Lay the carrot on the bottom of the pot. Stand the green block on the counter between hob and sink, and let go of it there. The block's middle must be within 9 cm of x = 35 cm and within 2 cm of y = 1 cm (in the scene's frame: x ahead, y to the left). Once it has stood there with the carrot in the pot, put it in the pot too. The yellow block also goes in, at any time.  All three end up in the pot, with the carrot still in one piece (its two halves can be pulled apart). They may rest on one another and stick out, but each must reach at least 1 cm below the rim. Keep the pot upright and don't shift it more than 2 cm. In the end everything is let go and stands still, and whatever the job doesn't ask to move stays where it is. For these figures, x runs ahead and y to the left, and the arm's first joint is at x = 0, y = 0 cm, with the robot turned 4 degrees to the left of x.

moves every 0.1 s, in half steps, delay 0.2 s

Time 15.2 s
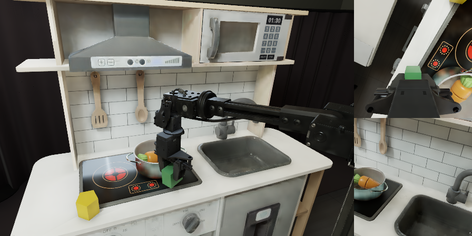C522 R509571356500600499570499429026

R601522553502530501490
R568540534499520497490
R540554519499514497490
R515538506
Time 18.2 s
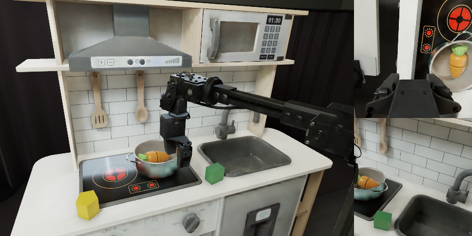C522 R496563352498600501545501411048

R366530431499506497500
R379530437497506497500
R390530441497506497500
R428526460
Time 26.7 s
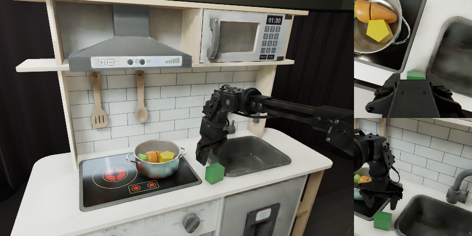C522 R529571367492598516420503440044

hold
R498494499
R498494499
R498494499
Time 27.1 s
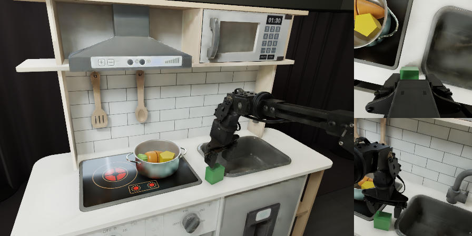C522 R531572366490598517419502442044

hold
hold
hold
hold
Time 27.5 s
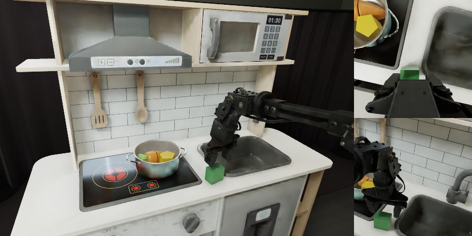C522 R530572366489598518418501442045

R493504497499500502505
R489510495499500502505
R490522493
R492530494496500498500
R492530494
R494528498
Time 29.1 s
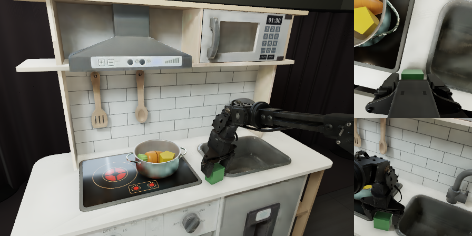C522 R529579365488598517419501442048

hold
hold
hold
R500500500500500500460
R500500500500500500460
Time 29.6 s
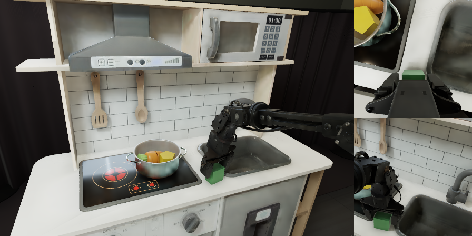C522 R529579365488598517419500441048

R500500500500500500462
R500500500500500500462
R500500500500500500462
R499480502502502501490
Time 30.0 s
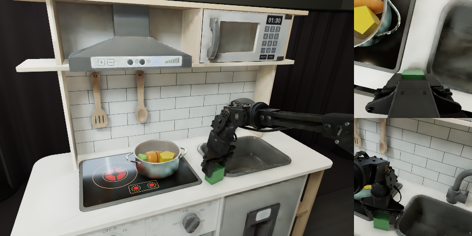C522 R529579365488598517419500441038

R497460501503502499490
R493450501
R488448503
R493466501
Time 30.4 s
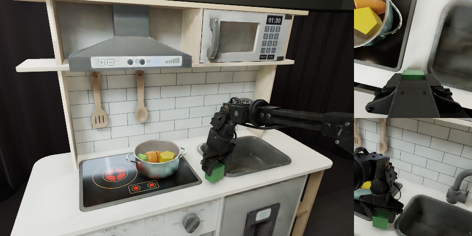C522 R528575365489598515419500442038

R497482501
R502490501
R502490501
R502492501
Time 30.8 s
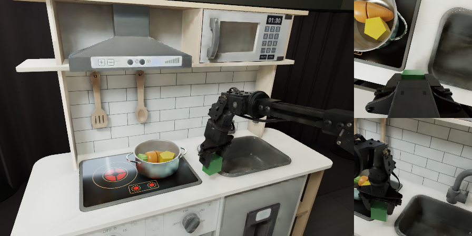C522 R527572365488598515419500441038

R502490501
R502492501
R502496501
hold
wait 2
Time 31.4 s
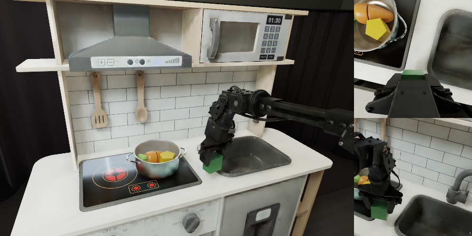C522 R527570365488598516417500444038

R487488501497510501490
R474476504494518499490
R431458507487544499490
R396450509480572500490
R366472512481578498490
R357498512481584494490
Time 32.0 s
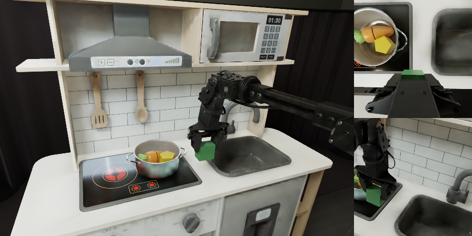C522 R513558366492599512401494486038

R383530508483564493490
R411552505488544493490
R455564502493522495490
R484570502
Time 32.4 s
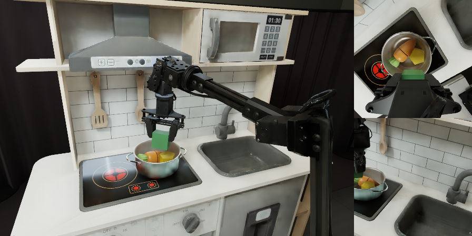C522 R493560366498600505405497531038

R498560499
R500546500
R500528500
R500514500
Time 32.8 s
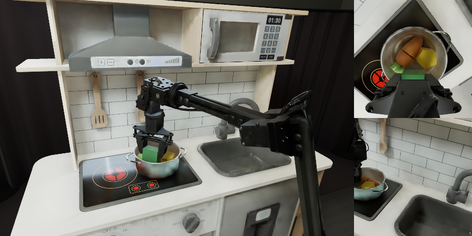C522 R491571367499600504405498531038

R500508500
R500508500
R500508500
R500508500
R499506502
hold
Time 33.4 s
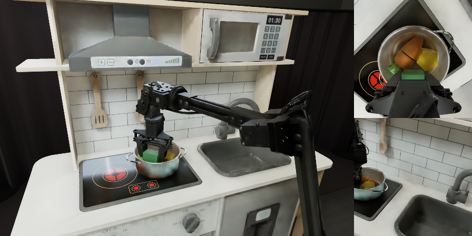C522 R491572367499600504405498531038

hold
R500502500500502500514
R500502500500502500507
hold
hold
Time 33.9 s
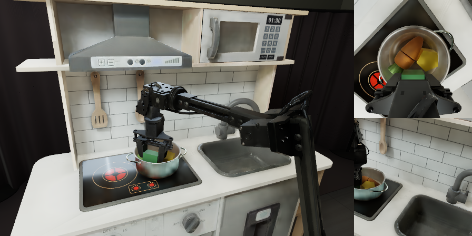C522 R491572367499600504405498532045

hold
hold
R504462502
R509424504
R540432504502510501500
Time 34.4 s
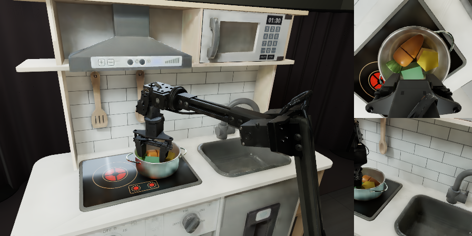C522 R491570366500600503405499532045

R570462500501520503500
R613480495498532504500
R641484492499540506500
R641484492502540505500
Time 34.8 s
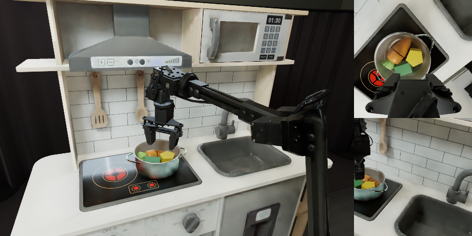C522 R503563366501600502409500542045

R631484494504536506500
R585488495502522505500
R549490497503514503500
R519494497
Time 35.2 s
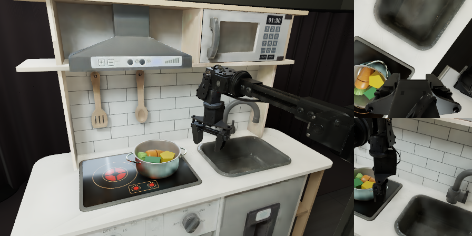C522 R528561365501600503423498564045

R503496497
R500496500
hold
hold
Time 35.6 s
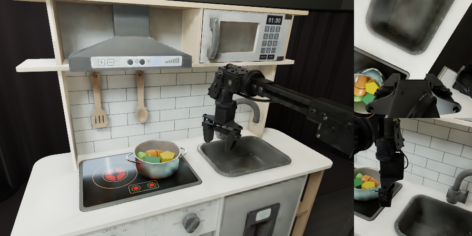C522 R530561364500600504424498565045

hold
hold
hold
hold
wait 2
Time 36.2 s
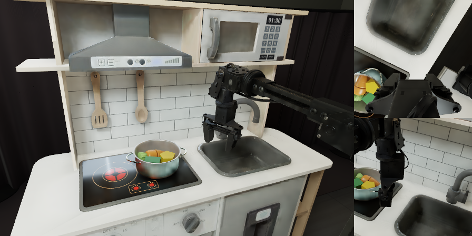C522 R530561364500600504424497565045

hold
hold
hold
hold
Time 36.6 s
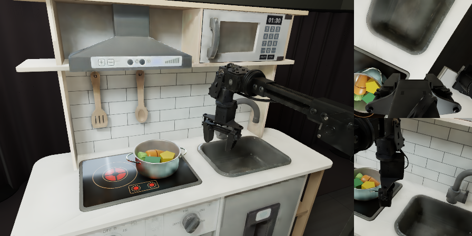C522 R530561364500600504424497565045

hold
hold
hold
hold
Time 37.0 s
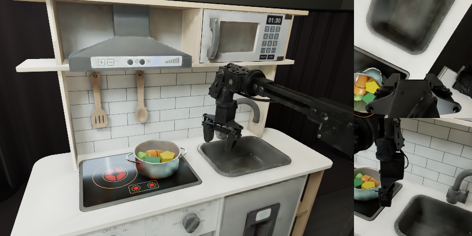C522 R530561364500600504424497565045

done
